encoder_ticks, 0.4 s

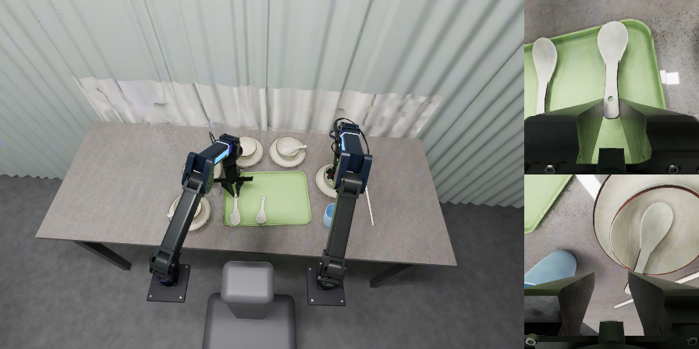R joints -10 141 116 -77 7 121, 412 -350 127, -25 -8 -97, 75 -64 -14, 35. L joints -18 160 130 -86 19 -7, 358 74 56, -53 -16 -83, 6 97 -23, 16. Camera -196 -45 1143, 52 1 -85, 3 -100 1
1935,3655,3370,1175,2128,3420,35,1843,3866,3530,1070,2260,1967,16

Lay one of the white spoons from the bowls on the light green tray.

1894,3682,3408,1151,2152,3534,36,1840,3869,3542,1052,2262,1977,0
